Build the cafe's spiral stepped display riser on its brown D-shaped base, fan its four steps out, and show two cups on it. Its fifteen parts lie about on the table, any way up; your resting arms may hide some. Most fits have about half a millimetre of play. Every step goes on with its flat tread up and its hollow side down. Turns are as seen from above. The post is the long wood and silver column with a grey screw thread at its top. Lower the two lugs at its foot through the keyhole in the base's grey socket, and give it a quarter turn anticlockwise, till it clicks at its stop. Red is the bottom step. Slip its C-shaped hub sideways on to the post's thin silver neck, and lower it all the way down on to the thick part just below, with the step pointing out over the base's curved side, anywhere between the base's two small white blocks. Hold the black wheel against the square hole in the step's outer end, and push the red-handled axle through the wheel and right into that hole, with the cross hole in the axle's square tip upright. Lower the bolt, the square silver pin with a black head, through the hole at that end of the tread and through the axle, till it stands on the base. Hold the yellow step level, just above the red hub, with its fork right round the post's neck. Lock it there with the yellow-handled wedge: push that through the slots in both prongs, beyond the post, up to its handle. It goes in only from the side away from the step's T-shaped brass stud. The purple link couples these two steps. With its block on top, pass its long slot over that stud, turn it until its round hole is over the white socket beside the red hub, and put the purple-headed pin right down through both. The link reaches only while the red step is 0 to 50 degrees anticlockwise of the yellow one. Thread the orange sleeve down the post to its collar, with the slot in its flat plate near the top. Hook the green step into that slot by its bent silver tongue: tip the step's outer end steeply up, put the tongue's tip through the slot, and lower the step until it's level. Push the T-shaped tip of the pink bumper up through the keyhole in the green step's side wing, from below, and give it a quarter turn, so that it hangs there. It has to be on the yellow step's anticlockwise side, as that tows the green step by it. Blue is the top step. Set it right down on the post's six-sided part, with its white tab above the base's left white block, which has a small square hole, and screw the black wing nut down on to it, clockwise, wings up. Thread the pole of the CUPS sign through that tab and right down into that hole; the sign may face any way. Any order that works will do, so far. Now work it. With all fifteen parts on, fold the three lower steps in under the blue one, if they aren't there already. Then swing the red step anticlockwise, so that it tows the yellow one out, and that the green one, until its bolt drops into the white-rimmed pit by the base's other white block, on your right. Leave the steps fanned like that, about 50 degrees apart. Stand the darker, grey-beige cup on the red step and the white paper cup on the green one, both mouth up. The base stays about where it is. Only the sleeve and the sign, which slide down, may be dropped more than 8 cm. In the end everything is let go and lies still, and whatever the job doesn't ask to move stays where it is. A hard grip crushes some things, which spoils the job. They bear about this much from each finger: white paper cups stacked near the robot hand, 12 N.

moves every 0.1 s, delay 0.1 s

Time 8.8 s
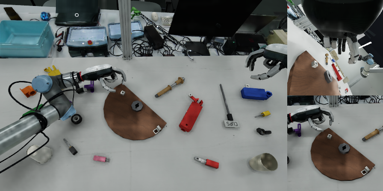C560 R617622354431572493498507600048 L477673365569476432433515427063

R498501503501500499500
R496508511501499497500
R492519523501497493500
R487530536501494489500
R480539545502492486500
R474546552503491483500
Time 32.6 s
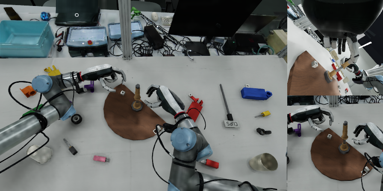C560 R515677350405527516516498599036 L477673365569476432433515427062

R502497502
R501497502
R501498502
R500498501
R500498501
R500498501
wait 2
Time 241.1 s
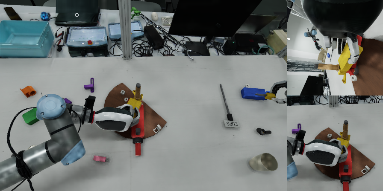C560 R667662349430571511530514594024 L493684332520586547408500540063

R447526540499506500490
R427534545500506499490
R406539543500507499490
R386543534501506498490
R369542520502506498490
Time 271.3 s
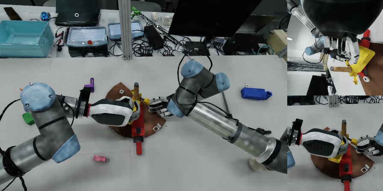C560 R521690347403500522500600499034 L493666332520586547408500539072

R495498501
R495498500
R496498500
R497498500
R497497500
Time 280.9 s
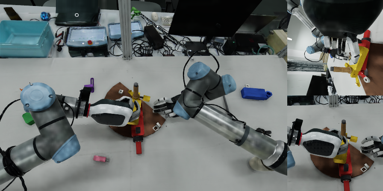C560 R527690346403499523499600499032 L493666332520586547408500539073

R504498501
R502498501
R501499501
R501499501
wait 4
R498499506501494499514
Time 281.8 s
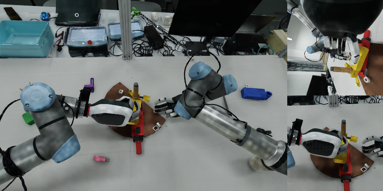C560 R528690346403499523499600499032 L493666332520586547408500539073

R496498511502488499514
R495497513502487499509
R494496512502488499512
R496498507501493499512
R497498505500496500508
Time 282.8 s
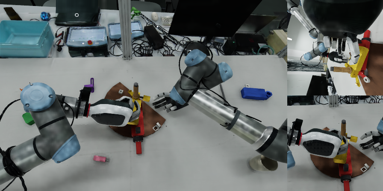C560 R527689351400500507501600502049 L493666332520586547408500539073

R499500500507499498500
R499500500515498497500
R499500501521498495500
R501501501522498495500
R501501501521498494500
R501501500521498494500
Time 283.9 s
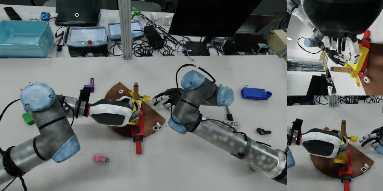C560 R526688352401511504512581557049 L493666332520586547408500539073

R501501501521498494500
R500501501521498494500
R501500501521498495500
R500500500522498495500
R501500501522498495500
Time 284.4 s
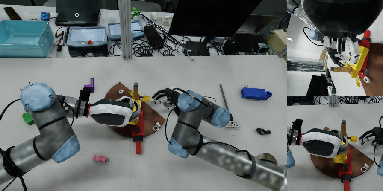C560 R525688353402518507516557581049 L493666332520586547408500539073

R501500501522498494500
R501499501521498494500
R500499500521498494500
R500500501521498495500
R501500501521499495500
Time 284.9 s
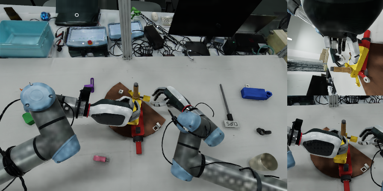C560 R525687354403523510516526595049 L493666332520586547408500539073

R501500501522499495500
R499502501515499496500
R496503502509499497500
R494503502504500498500
R492502501504500499500
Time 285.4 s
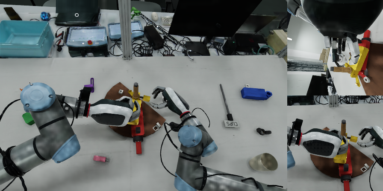C560 R524688354405526514515501599049 L493666332520586547408500539073

R493502501503500499500
R494502501503500499500
R496502501
R496502500
R496501501
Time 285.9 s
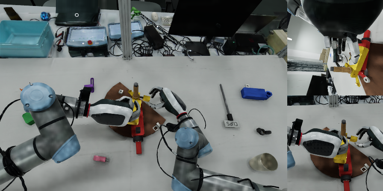C560 R521688355405527516515496599049 L493666332520586547408500539074

R496501501
R497501501
R498501500
R497501500
R497501500
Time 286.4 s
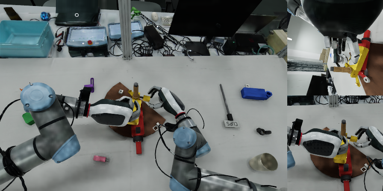C560 R519689355405527516515496599049 L493666332520586547408500539074

R498501501
R498501500
R498501500
R497501500
R498501501
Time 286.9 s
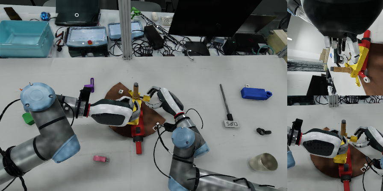C560 R518689355405527516515496599049 L493666332520586547408500539074

R498501501
R498501501
R497501500
hold
hold
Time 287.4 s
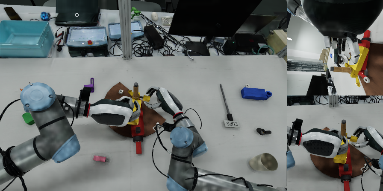C560 R517689355405527516515496599049 L493666332520586547408500539074

hold
hold
hold
R500500500500500500460
R500500500500500500460
R500500500500500500470
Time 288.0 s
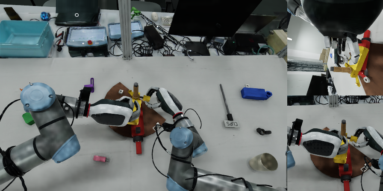C560 R517690355405527516515496599029 L493666332520586547408500539074

R500500500500500500482
R500500500500500500482
R500500500500500500482
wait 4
R500499501500499498490
R500498501500498496490
R500497501501497494490
R500498501501498496490
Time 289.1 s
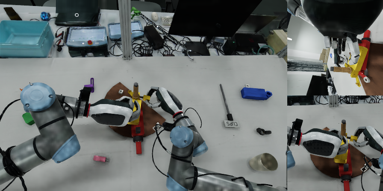C560 R517689356406530515514496599024 L493666332520586547408500539074

R500498501501498497490
R500498501500498496490
R500497501500498495490
R499498501500499496490
R498498500
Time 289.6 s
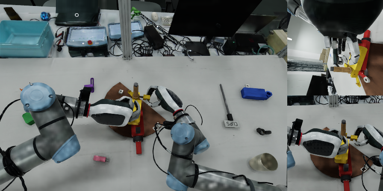C560 R517688356407536512511494599024 L493666332520586547408500539074

R497499500
R497499500
R496499500
R500500500
hold
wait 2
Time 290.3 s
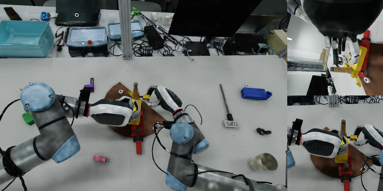C560 R516688356408537512510494599024 L493666332520586547408500539074

hold
L503505503500496499506
R501500500 L506509505500491499506
R502499500 L508514506500487499505
L507515505500487500507
L509513505501487500507
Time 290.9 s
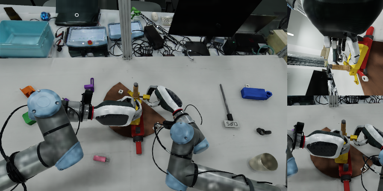C560 R516688356408537512510494599024 L494669334516586549404501529075

L509513505501488500506
L506509502500492500505
L505509502500494500505
L505509502500494500500
L506512503500492500500
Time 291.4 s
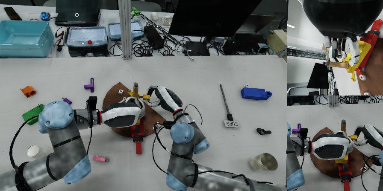C560 R517688356408537512510494599024 L497673337508585552401501514077

L505511503500493499500
L504509501500495500500
L503507501
L502507500
L501509501
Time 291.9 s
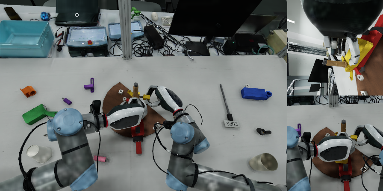C560 R517688356408537512510494599024 L498677338504585553400501506077

L502508501
L501507500
L502506500
L502505500
L501506500
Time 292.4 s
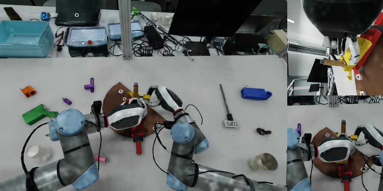C560 R517688356408537512510494599024 L498680339504585553400501506077

L501505499
L501505499
L501505499
L500505500
L501504500
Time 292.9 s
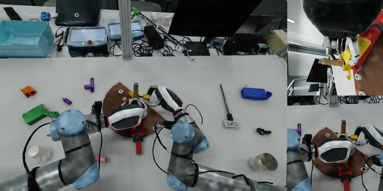C560 R517688356408537512510494599024 L499681339504585553400501506078

L501504500
L501504499
L501504499
L501504499
L501504500
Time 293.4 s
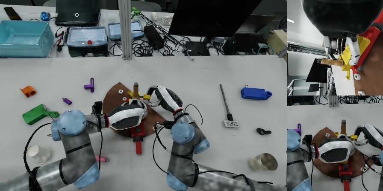C560 R517688356408537512510494599024 L499682340504585553400501506078

L501504499
L501504499
L501503499
L501503499
L501502499
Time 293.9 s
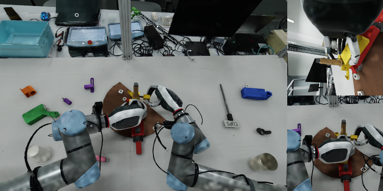C560 R517688356408537512510494599024 L499684340504585553400501506078

L501502499
L501501499
hold
hold
hold
L500500500500499499460
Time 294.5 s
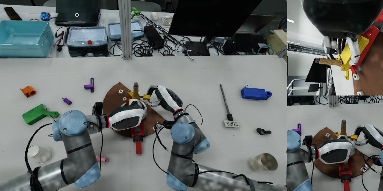C560 R517688356408537512510494599024 L499684340504585553400501506078

L500500500500499500460
L500500500500500500460
L499501499500500500460
L499501500500500500460
L500501500500500500460
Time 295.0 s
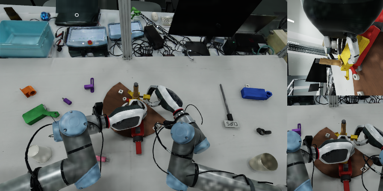C560 R517688356408537512510494599024 L499684340504585553400501506063

L500500500
hold
L499500500
L499500500
L500500500498500500490
L500499501497500500490
L500499501496500500490
L499499501
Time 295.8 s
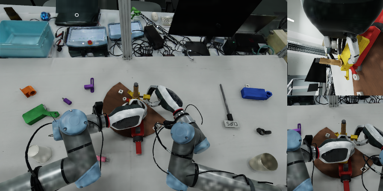C560 R517688356408537512510494599024 L499684340504586551400501506063

hold
hold
hold
R500500501499498499490
R500500502498497498490
R500499502497495497490
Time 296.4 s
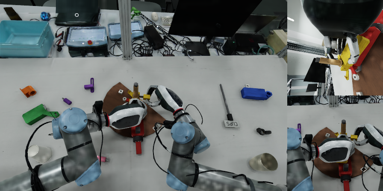C560 R517688356408537511509494599024 L499684340504587550400501506063

R501500502498496497490
R499500501499498498490
R498500500
R498501500
R497501500
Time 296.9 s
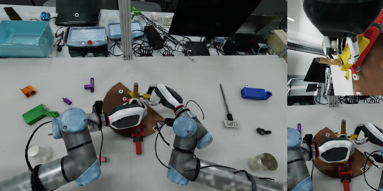C560 R517688357409540506505496600024 L499684340504587550400501506063

R500500500
R500500500
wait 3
R499501500
R498501499500502500490
R497501499
R497500499
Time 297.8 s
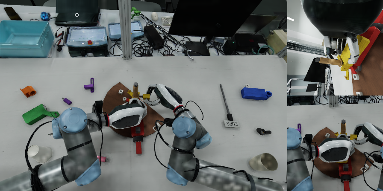C560 R516688357409540507506496600024 L499684340504587550400501506063

R500500500
R500500500
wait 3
R500500499
R500500498500502500490
R499500498
R498500499
R496500500
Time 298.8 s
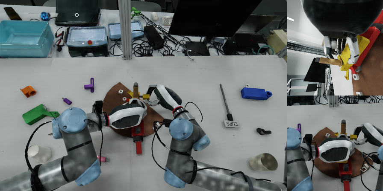C560 R516688357409540510509496600024 L499684340504587550400501506063

R496500500
R496500499
R496500499
R496500499
R495500499
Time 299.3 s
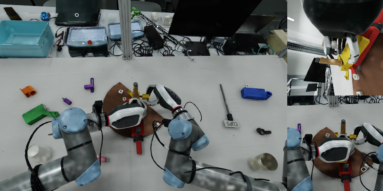C560 R515688357409540510509496600024 L499684340504587550400501506063

R495500499
R495500499
R496501499
R496501499
R496501499
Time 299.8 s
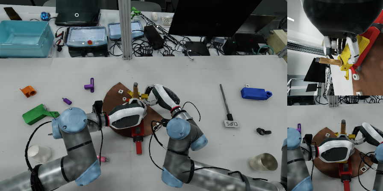C560 R514688357409540510509496600024 L499684340504587550400501506063

R496500499
R497500499
R497501499
R496501499
R496501499
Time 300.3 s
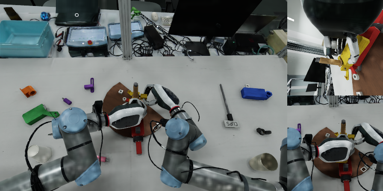C560 R513688357409540510509496600024 L499684340504587550400501506063

R496500499
R495500499
R495500499
R500500500
R500500500
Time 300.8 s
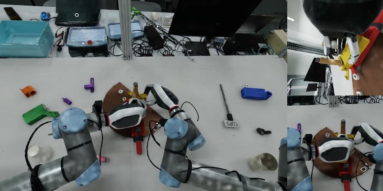C560 R512688357409541510509496599023 L499684340504587550400501506063

hold
hold
hold
R500500501501500501490
R500501501502499501490
R499501501
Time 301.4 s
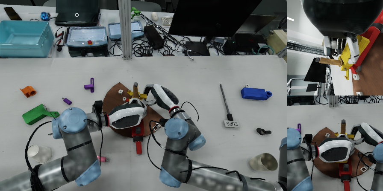C560 R512688357409540510509496600023 L499683340504587550400501506063

R499501500
R498500500
R500500500
hold
R501500499
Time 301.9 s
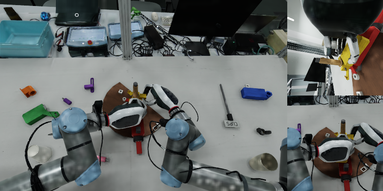C560 R512688357409539510508495600023 L498683340504587550400501506063

hold
R501500498499501500490
R500499498498502500490
R499499498
R497499498
R496500499
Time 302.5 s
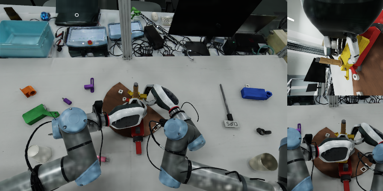C560 R512688357409540511510496599023 L499683340504587550400502506063

R500500500
hold
hold
hold
hold
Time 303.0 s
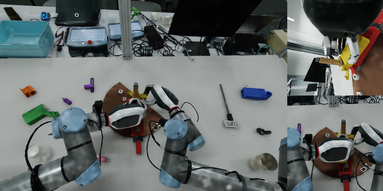C560 R512688357409540511510496599023 L499684340504587550400501506063

R499500500
R498500500
hold
R497500500
R496500500
R496500500
R497500500
R497500499
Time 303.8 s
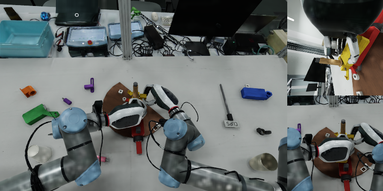C560 R512688357409540511510496599023 L498684340504587550400501506063

R497500499
R497500499
R497500499
R497500499
R497500499
R497500499
R497499499
R497499499
R497499499
R497499499
R497499499
R497499499
R497499499
R497499499
R497499499
R497499499
R497499499
R497499498
R497499498
R497499498
R497499498
R497499498
R497499498
R497499499
R497499499
R497499498
R497499498
R497499498
R497499499
R497499499
R497499498
R497499498
R497499498
R496499499
R496499499
R497499499
R499499498
R501500498
R500500498 L500500499500500500514
L499501500500500500508
L498501500500500500516
L497500499500500500510
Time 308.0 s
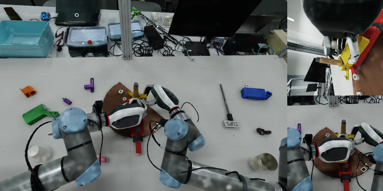C560 R512688357409539511510496599023 L499683340504587550400502506064

L498500499500500500505
L498500500500500500505
L498495500
L498489499
L498484499
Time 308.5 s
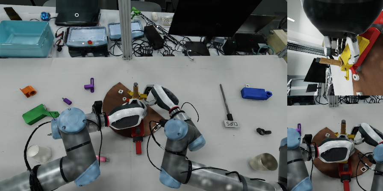C560 R512688357409539511510496599023 L499683339505587550400502506065

L498488501
L496487501
L494486501
L492484501
L491487501
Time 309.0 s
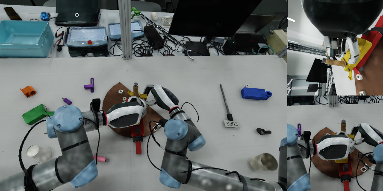C560 R512688357409539511510496599023 L498676339505587550400502506065

L492488501
L493489501
L493491501
L493491501
L493492501
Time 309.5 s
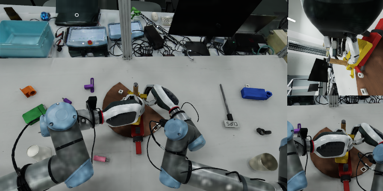C560 R512688357409539511510496599023 L495672338505587550400502506065

L493493501
L493494501
L494494501
L495495501
L495495501
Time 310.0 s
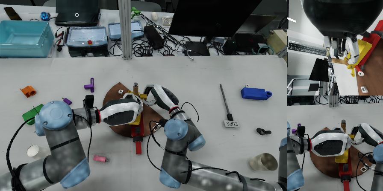C560 R512688357409539511510496599023 L493669338505587550400502506065

L495496501
L495496502
L496497502
L496497502
L496497501
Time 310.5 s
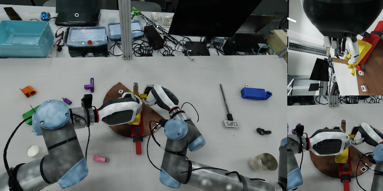C560 R512688357409539511510496599023 L492667338505587550400502506065

L496497501
L496497501
L496497501
L496497502
L496497502
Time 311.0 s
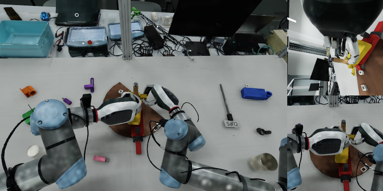C560 R512688357409539511510496599023 L491666338505587550400502506066

L496497502
L496497501
L496497501
L496497501
L497498502
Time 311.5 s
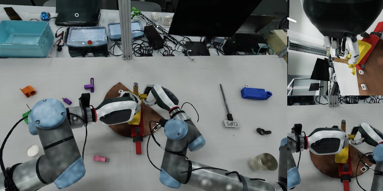C560 R512688357409539511510496599023 L491665338505587550400502506066

L498499502
L498500502
L498500502
L498500502
hold
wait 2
